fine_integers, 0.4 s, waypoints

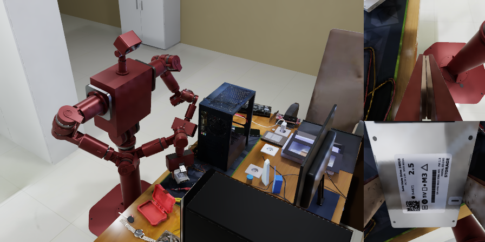R 392 -12 51, 0 -1 -100, -56 -83 1, 69. L 257 171 87, 2 -70 -71, -100 -3 0, 0. Base. Camera 1115 -1094 1292, -45 69 -56, 84 55 0
39204,-1224,5112,29993,-9119,54,6945,25698,17055,8706,17901,-17412,7343,0,0,0,0

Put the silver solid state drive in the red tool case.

39314,-1118,8309,30044,-9123,138,2836,25685,17080,8703,17896,-17403,7348,0,-2,1,5
